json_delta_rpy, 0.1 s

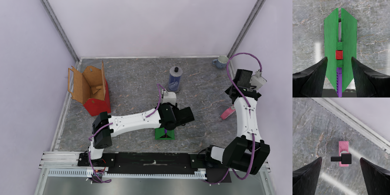R 285 -452 194, 40 -60 -70, -83 -55 0, 72. L 200 -70 165, 70 2 -71, 1 -100 -1, 44. Camera -153 -5 970, 50 4 -87, 2 -100 -4

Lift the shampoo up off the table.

{"right": {"position": {"x": 0.8, "y": -1.0, "z": -2.7}, "rotation": {"roll": -0.1, "pitch": 0.1, "yaw": -0.1}, "grip": 0.85}, "left": {"position": {"x": 1.1, "y": 0.1, "z": -2.8}, "grip": 0.50}}
